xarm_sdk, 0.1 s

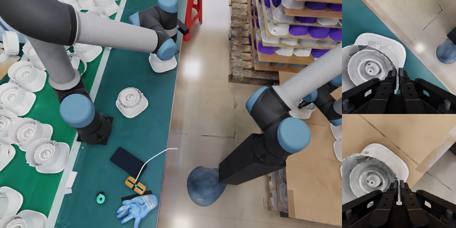R 357 -701 111, 0 0 -100, -62 79 0, 3. L 394 101 405, 0 0 -100, -71 -71 0, 4. Camera -293 4 1205, 42 5 -91, 12 -99 0
right.set_servo_cartesian([356.6, -701.2, 110.8, -179.9, 0.2, -141.9])
right.set_gripper_position(34)
left.set_servo_cartesian([394.1, 100.7, 405.3, 179.9, -0.1, -44.9])
left.set_gripper_position(42)

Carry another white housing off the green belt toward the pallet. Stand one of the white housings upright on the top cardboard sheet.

right.set_servo_cartesian([356.6, -701.1, 108.8, -179.9, 0.2, -141.8])
right.set_gripper_position(0)
left.set_servo_cartesian([393.6, 101.4, 403.4, 179.9, 0.0, -44.9])
left.set_gripper_position(2)
